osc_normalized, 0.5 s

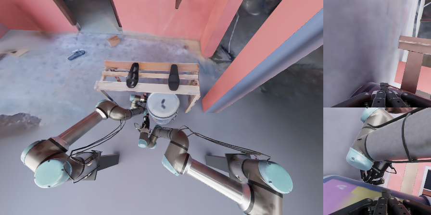R 433 156 180, 96 -5 -29, 29 20 94, 1. L 649 72 46, 4 -91 -41, 23 -39 89, 0. Camera 104 4 1178, 38 1 -92, 1 -100 -1

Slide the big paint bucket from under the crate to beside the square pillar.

[0.050, 0.007, -0.104, -0.016, 0.017, -0.090, 1.00, -0.018, -0.037, -0.002, -0.002, 0.001, -0.040, 1.00]
